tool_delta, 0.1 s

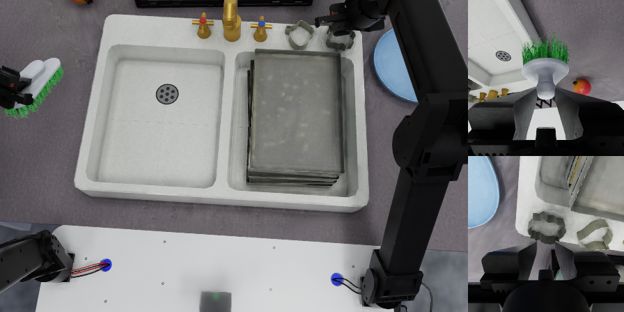R 237 701 512, -7 93 35, -98 -1 -17, 26. L -353 594 328, 25 83 49, -91 3 42, 23. Camera 816, 1 95 31, 100 -1 0

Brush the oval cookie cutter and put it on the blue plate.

R503500504500502500504 L500500500500500500477
